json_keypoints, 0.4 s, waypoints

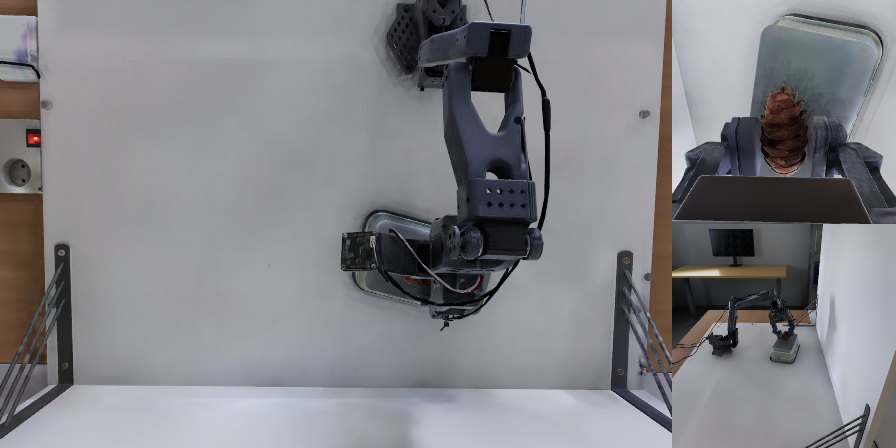R 262 -6 94, 29 -5 -96, -96 3 -29, 33. Camera 173 -120 618, 7 1 -100, -1 100 1
{"arm": {"points": [226.9, -0.4, 208.5, 287.0, -6.8, 101.5, 236.2, -5.0, 86.0]}}

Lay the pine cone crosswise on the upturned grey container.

{"arm": {"points": [224.4, 1.6, 199.1, 275.0, -4.5, 89.2, 243.6, -3.3, 79.6]}}
